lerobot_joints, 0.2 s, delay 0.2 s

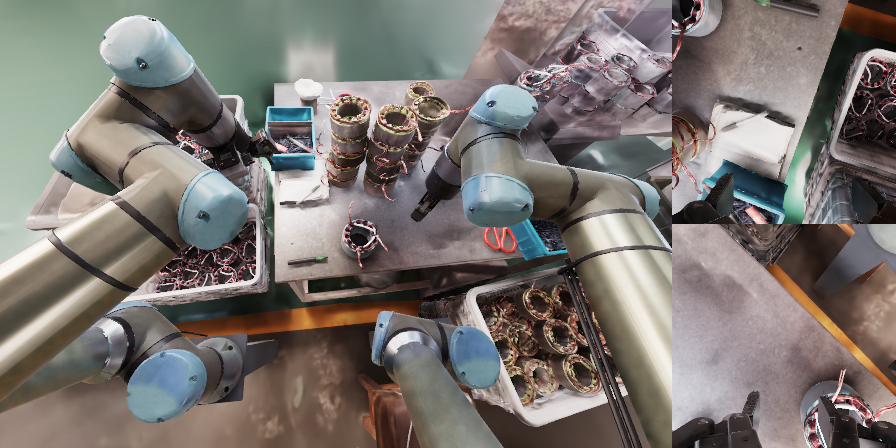R joints 75 -114 122 -99 -90 -60, 341 -266 984, 0 -1 -100, -71 70 -1, 48. L joints 51 -106 113 -113 -85 -57, 443 160 1049, 27 -9 -96, -31 93 -18, 88. Camera 73 7 1496, 42 -8 -90, -7 -100 5
{"right_j1.pos": 74.7, "right_j2.pos": -114.3, "right_j3.pos": 121.7, "right_j4.pos": -98.6, "right_j5.pos": -90.4, "right_j6.pos": -60.0, "right_grip.pos": 54, "left_j1.pos": 51.5, "left_j2.pos": -106.3, "left_j3.pos": 112.8, "left_j4.pos": -113.1, "left_j5.pos": -84.8, "left_j6.pos": -56.6, "left_grip.pos": 100}

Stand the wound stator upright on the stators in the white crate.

{"right_j1.pos": 74.7, "right_j2.pos": -114.3, "right_j3.pos": 121.7, "right_j4.pos": -98.6, "right_j5.pos": -90.4, "right_j6.pos": -60.0, "right_grip.pos": 55, "left_j1.pos": 37.5, "left_j2.pos": -93.4, "left_j3.pos": 113.8, "left_j4.pos": -119.2, "left_j5.pos": -87.3, "left_j6.pos": -83.4, "left_grip.pos": 100}
